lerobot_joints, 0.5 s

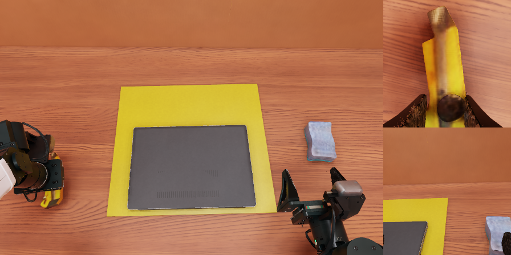R joints 2 1 1 -5 -4 5, 244 -233 186, 99 9 -8, 8 -99 -8, 96. L joints 22 90 46 -32 1 12, 276 359 45, 24 8 -97, 19 -98 -3, 34. Camera 52 1 753, 47 1 -88, 1 -100 -1
{"right_j1.pos": 2.1, "right_j2.pos": 1.0, "right_j3.pos": 0.6, "right_j4.pos": -4.6, "right_j5.pos": -3.8, "right_j6.pos": 4.7, "right_grip.pos": 99, "left_j1.pos": 21.9, "left_j2.pos": 89.6, "left_j3.pos": 46.1, "left_j4.pos": -32.0, "left_j5.pos": 0.8, "left_j6.pos": 11.7, "left_grip.pos": 36}

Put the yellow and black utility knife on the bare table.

{"right_j1.pos": 2.1, "right_j2.pos": 1.1, "right_j3.pos": 0.6, "right_j4.pos": -4.4, "right_j5.pos": -3.8, "right_j6.pos": 4.7, "right_grip.pos": 99, "left_j1.pos": 24.2, "left_j2.pos": 95.4, "left_j3.pos": 45.0, "left_j4.pos": -26.6, "left_j5.pos": 4.3, "left_j6.pos": 17.6, "left_grip.pos": 47}
